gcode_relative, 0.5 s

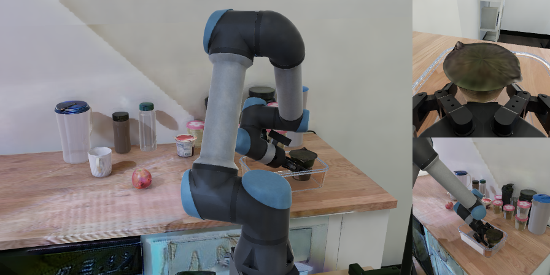R 452 -281 42, 20 -84 -50, -97 -23 1, 85. Camera -929 338 710, 92 -19 -35, -20 -98 0

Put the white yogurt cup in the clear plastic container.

G91 G1 X-5.4 Y22.6 Z14.6 A0.0 B0.0 C0.0 S85.0
